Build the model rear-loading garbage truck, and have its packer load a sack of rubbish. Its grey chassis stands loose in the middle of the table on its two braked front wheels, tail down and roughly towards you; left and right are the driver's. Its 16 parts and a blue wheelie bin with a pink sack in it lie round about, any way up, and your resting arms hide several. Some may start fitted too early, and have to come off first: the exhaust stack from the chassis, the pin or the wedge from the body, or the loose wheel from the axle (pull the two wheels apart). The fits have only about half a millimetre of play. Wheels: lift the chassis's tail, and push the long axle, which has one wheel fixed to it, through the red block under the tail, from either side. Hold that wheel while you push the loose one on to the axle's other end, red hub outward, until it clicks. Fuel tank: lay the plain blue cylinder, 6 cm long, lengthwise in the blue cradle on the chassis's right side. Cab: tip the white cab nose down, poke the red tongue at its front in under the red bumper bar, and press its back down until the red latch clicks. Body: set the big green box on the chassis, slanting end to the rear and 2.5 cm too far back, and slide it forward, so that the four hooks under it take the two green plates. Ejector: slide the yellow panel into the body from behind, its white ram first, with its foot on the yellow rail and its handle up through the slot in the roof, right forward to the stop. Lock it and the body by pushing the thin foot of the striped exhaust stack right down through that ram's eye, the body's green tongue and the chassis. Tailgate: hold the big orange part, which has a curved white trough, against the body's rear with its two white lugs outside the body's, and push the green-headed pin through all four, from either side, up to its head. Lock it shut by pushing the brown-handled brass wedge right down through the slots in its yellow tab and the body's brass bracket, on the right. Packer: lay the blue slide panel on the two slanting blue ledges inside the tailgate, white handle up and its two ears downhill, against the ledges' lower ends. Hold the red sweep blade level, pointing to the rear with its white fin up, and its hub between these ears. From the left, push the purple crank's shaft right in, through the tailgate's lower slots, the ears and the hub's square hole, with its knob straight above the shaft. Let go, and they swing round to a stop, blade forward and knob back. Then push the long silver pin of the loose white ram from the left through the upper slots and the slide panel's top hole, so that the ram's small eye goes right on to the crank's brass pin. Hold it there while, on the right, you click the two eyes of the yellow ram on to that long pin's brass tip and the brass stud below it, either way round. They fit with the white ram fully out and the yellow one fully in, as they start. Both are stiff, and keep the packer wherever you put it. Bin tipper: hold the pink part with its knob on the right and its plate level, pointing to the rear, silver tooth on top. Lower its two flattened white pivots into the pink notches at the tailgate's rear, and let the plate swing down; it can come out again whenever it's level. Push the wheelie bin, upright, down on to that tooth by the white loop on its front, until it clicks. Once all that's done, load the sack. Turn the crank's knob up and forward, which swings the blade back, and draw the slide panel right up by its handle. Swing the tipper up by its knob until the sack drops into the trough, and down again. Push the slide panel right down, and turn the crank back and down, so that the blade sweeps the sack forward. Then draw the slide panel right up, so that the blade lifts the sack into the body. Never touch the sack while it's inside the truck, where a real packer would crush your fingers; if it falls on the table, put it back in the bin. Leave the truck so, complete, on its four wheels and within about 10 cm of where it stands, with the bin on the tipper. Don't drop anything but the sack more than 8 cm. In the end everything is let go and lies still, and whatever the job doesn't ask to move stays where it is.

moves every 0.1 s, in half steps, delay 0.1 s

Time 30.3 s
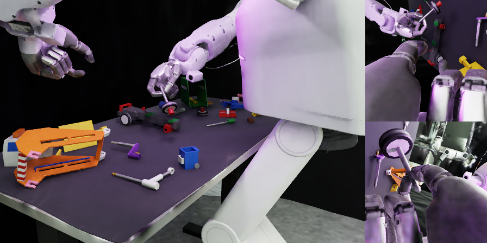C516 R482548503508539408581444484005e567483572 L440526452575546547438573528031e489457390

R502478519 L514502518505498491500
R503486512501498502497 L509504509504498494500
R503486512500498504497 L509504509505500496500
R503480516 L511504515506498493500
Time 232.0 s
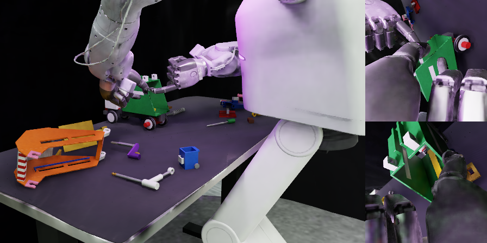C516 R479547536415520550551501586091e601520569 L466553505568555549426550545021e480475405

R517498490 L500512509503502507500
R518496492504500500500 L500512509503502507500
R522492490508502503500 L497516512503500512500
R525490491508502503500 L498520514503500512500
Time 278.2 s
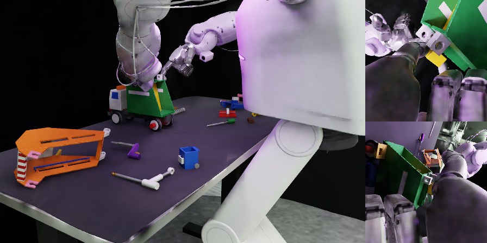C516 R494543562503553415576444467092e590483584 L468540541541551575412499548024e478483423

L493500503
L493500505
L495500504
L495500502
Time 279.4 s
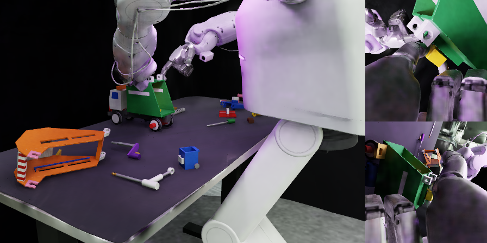C516 R494543562503553415576444467092e590483584 L465540544541551575412499548024e478484425

L495500502
L495500502
L495500504
L493500505
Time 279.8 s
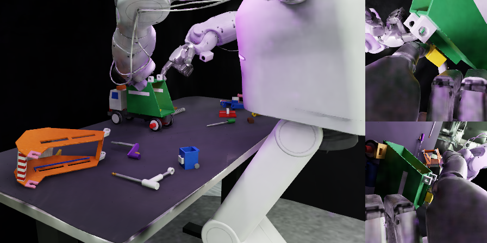C516 R494543562503553415576444467092e590483584 L464540544541551576412499548024e478484426

L493500503
L495500502
hold
hold
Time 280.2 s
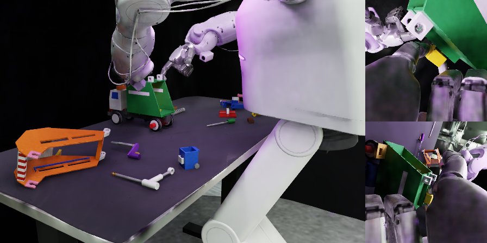C516 R494543562503553415576444467092e590483584 L463540545542551575413500549024e478484426

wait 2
L498500501502500499515
L498500501502500499515
L500500500500500500514
hold
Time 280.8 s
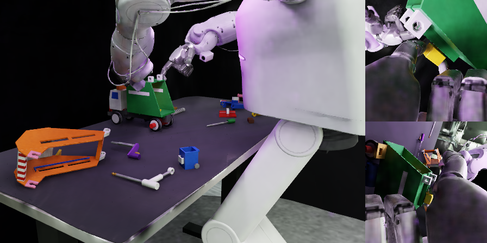C516 R494543562503553415576444467092e590483584 L462540545542550576413499548033e478484427

hold
hold
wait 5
R499508507509498500460 L495496493
R498518514516498502460 L492492486
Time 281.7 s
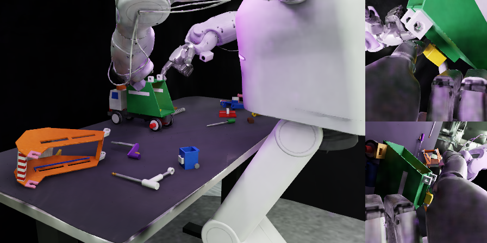C516 R494544562503556417576445466070e590483584 L462540544542550576413500549034e478484426

R497522517518498501470 L491490484
R497522517518498501489 L491490484
R498512510512500501495 L494494492
R498512510512500501500 L496494486499500498500
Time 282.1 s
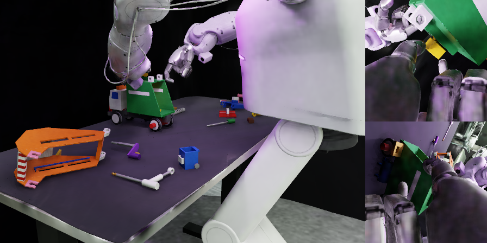C516 R493548565504565424577450461039e589482584 L461538542542550576413500549034e478483423

R498516514513498501500 L496492476496500495500
R497518512513498501500 L492492473496500495500
R497518512514498502500 L492492473496500495500
R498518514516498502500 L492492473496500495500
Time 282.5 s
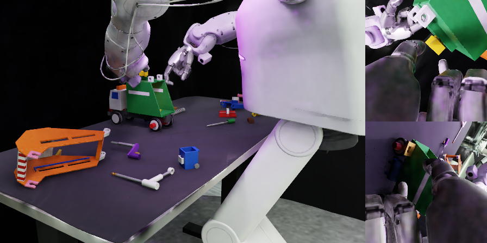C516 R493551568504572431578455457039e589482584 L460537536544551574413504549034e478481419

R500510509509500500500 L495494483
R499510507509500500500 L499500483495502493500
R497516512514498502500 L505504476491502489500
R498518514516498502500 L503504472491500489500
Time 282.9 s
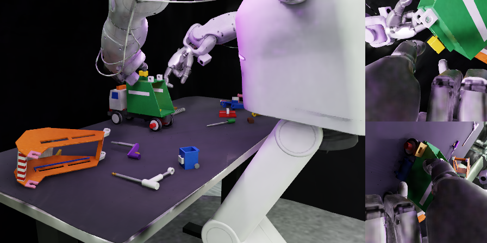C516 R492554571504578438579460453039e588482584 L460537532548552571414511550034e478479415

R497518512516498502500 L504504474491502489500
R497518512514498502500 L504504474491502489500
R497518512513498501500 L503504472491502491500
R498518514515498500500 L503504472491502491500
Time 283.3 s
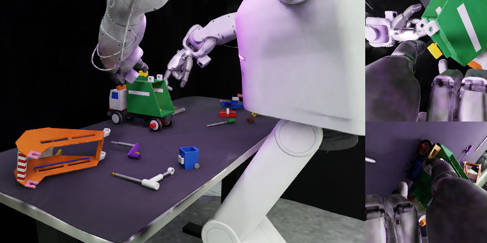C516 R492558573504585447580466450039e587482584 L461538526553552567416521550034e479478411

R498518514516498502500 L504504474493500488500
R498518514514500502500 L506504473493500488500
R497518512514500502500 L505504472491502489500
R497520512516498502500 L503504472491502489500
